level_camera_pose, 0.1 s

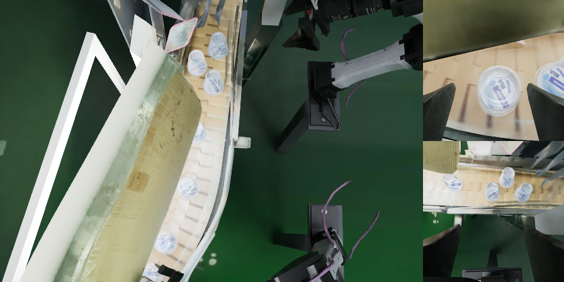R 166 727 427, -84 54 9, 10 0 99, 75. L -168 1034 -130, -76 43 49, 54 1 84, 86. Camera 1098, 0 97 23, 100 0 0
R541682357416554509510500599075 L458758218424543549554501584086

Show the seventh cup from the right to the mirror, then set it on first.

R541682357416554509510500599076 L458761219425545548554498584087
